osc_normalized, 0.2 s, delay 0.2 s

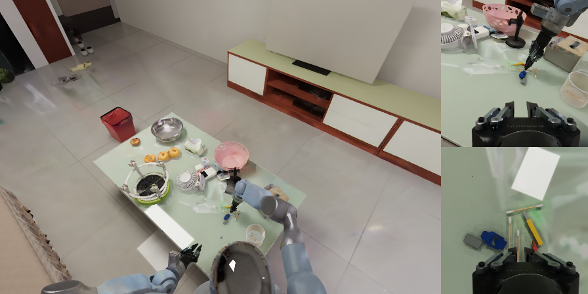R 630 -48 11, 7 19 -98, 93 -36 0, 13. L 361 144 174, 70 -42 -58, -38 -90 19, 22. Camera -103 45 1387, 69 -3 -73, -5 -100 -1

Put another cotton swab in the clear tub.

[0.007, 0.002, 0.017, -0.002, -0.010, 0.000, 1.00, 0.000, 0.000, 0.000, 0.000, 0.000, 0.000, 0.56]
